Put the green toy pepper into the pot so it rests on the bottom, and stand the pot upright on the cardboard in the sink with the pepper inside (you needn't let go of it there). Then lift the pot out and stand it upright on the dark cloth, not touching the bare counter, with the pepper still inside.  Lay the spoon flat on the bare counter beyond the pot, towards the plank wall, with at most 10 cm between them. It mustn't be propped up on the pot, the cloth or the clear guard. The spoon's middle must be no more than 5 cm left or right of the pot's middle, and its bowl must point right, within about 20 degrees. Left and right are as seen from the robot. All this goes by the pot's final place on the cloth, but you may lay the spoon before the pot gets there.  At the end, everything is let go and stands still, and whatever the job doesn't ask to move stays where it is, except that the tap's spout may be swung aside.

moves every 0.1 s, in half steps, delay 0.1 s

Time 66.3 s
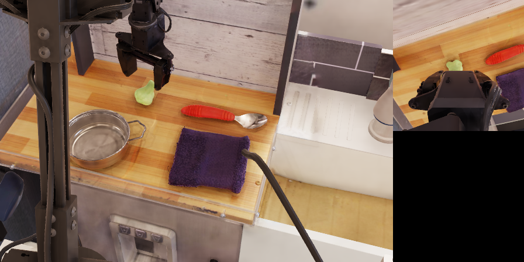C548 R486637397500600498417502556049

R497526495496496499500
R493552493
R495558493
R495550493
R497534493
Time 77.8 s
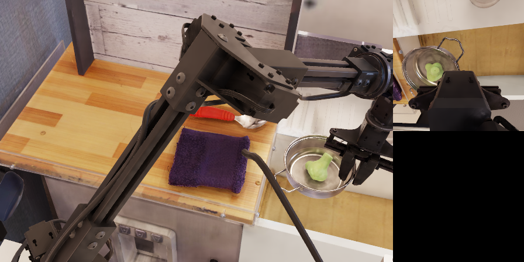C548 R557647355487599493409491540008

R494610491499502506493
R499588496
R503562496502500502493
R501540496
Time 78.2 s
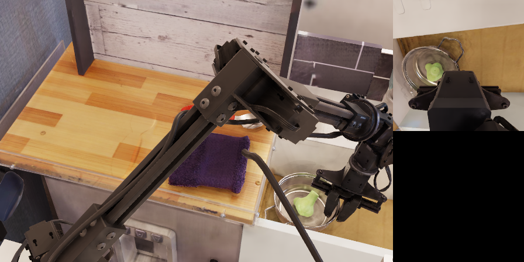C548 R555667353483598491409488540008

R503526494
R503516494
R501514494
R501514494
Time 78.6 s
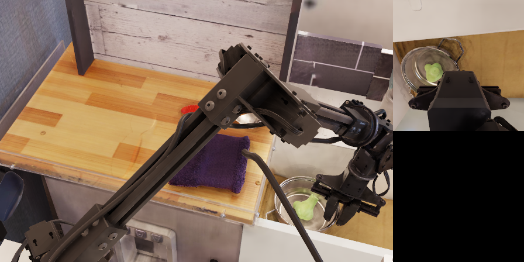C548 R556668353485598491409489539008

R501514494
R501514494
R501512494
R499510496
R500508498
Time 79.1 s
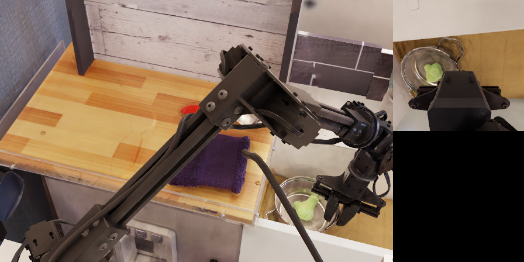C548 R556668353484598492409489540008

R500506498
R498504498
R500504498
R498504498
hold
R494478497
R491456494497500504493
R496418497
R493390497498498502493
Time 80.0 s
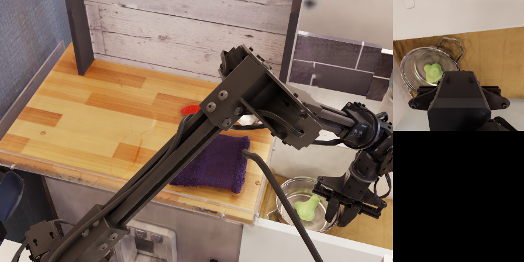C548 R556668353483598492409488540008

R507364507501498494493
R512358512502498492493
R498368510
R488374512
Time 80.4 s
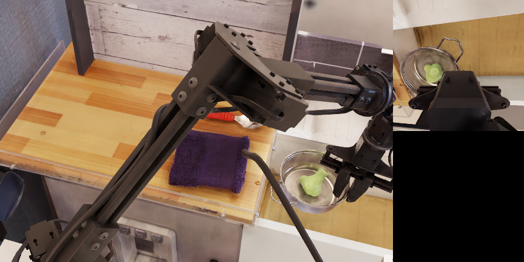C548 R556648352482598491409487540008

R450408517502498498493
R417446521502500500493
R387468525
R370480532500494502493
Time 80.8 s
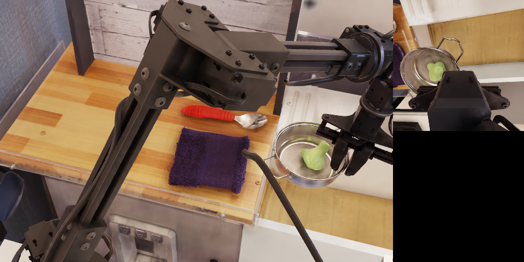C548 R549635352485598492410490542008

R367480534502494502493
R372480530
R400496523
R421510517500494500493
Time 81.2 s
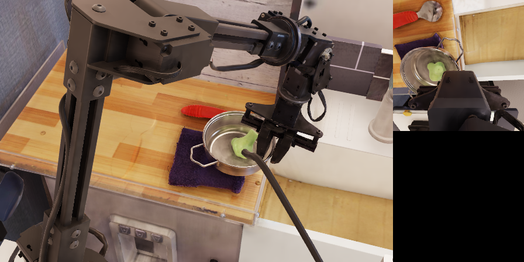C548 R526636358485598492410490542008

R452524507498496502493
R469530502497496506493
R482520501
R484510497
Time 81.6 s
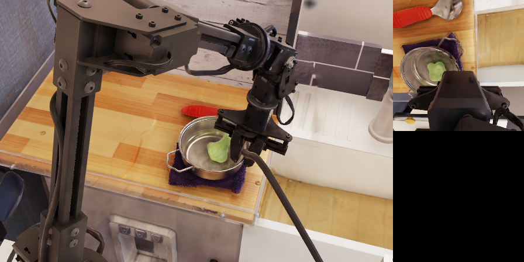C548 R520641360487599493409491540008

R484502497
R484498499
R484498499
R484498497
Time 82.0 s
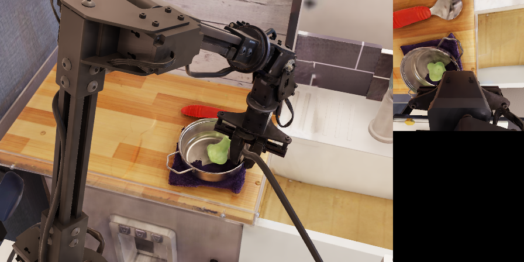C548 R520641360487599493409491540008

R484498499
R484498499
R486498499
R488498498
R492498498
R494500499
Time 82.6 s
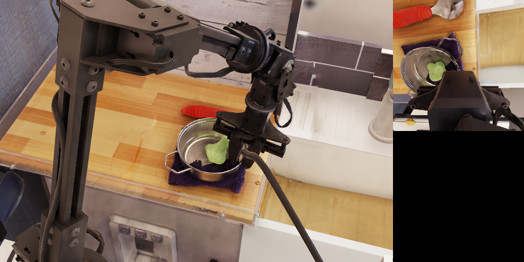C548 R520641360486599493409490541008

R496498499
hold
hold
hold
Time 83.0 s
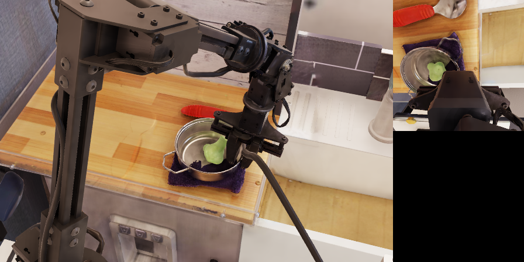C548 R519641360486599492409490540008

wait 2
R502500498500502500514
R504498499500502498514
R507498497500502498511
R514492503
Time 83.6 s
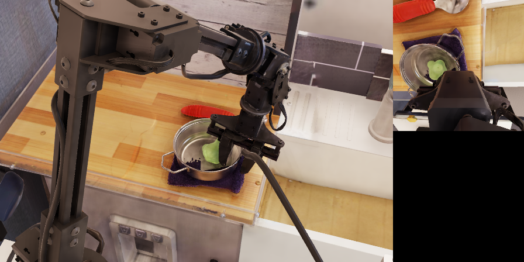C548 R518642359484598491409489540020

R521468506503500494500
R531442510506500491500
R536424505506502491510
R537412499508502491510
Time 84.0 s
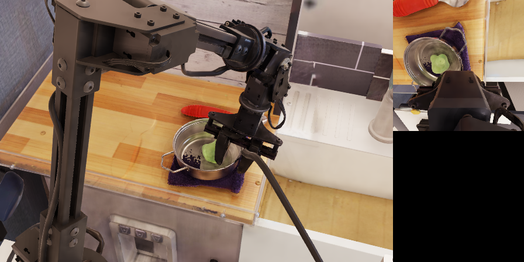C548 R517638358480597488409487540023

R532432492508502491515
R529454487506504491510
R525472488503504493506
R523482498503502493500
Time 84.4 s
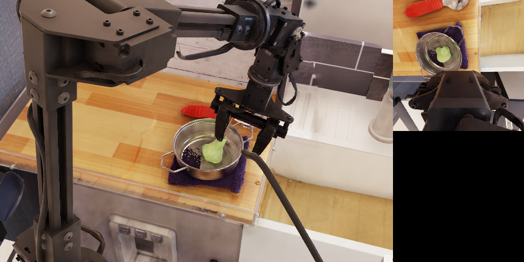C548 R518629357481598489409487540039

R518486501503500493500
R518488501503502493500
R520488500503502493500
R518486501505500493500
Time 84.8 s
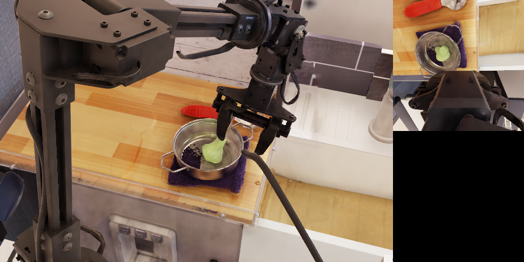C548 R519628357482598489409487540040

R512490500503502494500
R510494502
R504498501
hold
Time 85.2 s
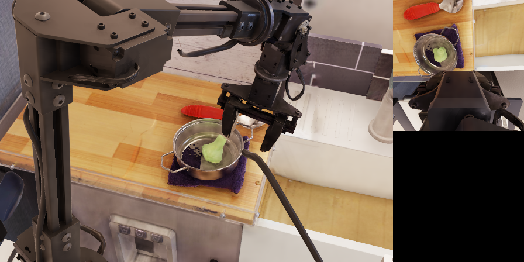C548 R521627357484598491409489540040

hold
hold
hold
hold
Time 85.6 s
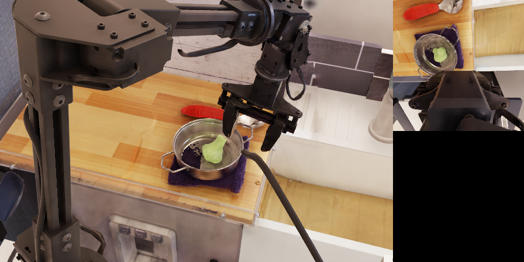C548 R521627357484598491409489540040

hold
hold
hold
hold
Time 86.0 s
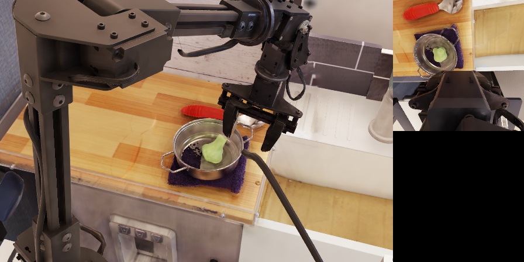C548 R521627357484598491409489540040

hold
hold
hold
hold
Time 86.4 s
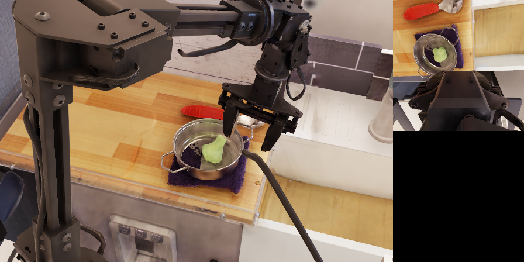C548 R521627357484598491409489540040

done
